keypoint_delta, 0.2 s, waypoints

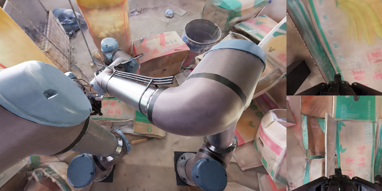R -206 677 389, -17 98 -13, -5 -14 -99, 0. L -299 759 220, 30 89 -35, 36 23 90, 0. Camera 945, -1 91 42, 100 1 0

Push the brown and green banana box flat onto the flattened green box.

R505498498498499498498501507 L501504500499499496503501504
